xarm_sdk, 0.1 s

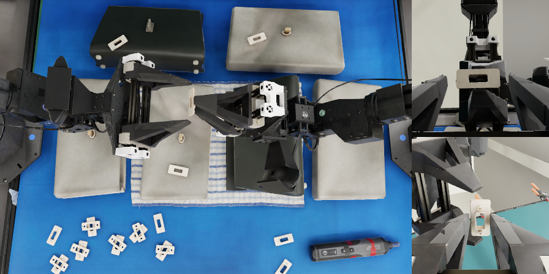R -7 27 284, -1 92 40, 0 -40 92, 17. L -3 53 288, -1 -92 40, -100 1 -1, 53. Camera -159 12 778, 21 1 -98, 1 -100 -1
right.set_servo_cartesian([-7.5, 27.1, 284.3, 66.4, 0.2, -179.6])
right.set_gripper_position(240)
left.set_servo_cartesian([-3.1, 52.9, 287.7, -1.0, -66.5, 90.3])
left.set_gripper_position(763)

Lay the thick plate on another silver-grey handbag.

right.set_servo_cartesian([-7.2, 26.9, 284.4, 66.4, 0.1, -179.7])
right.set_gripper_position(17)
left.set_servo_cartesian([-3.1, 48.8, 289.9, -1.1, -65.9, 90.6])
left.set_gripper_position(770)
